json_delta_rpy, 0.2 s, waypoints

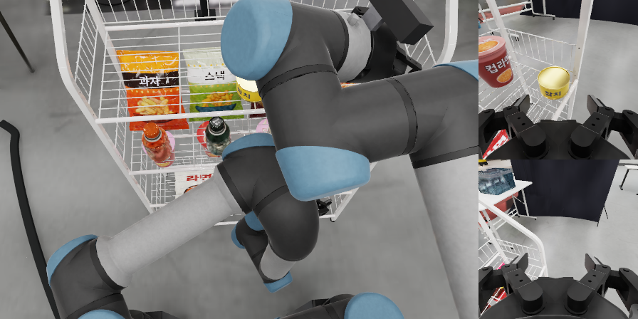R 320 -266 812, 27 -82 -50, -95 -31 0, 85. L 406 -281 76, 41 -74 -53, -88 -48 0, 85. Camera -13 -1 1238, 42 -3 -91, -7 -100 0

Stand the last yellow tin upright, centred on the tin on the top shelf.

{"right": {"position": {"x": -0.1, "y": 0.0, "z": 0.1}}, "left": {"position": {"x": 38.1, "y": -49.1, "z": -10.5}, "rotation": {"roll": 0.0, "pitch": 0.1, "yaw": 1.5}}}
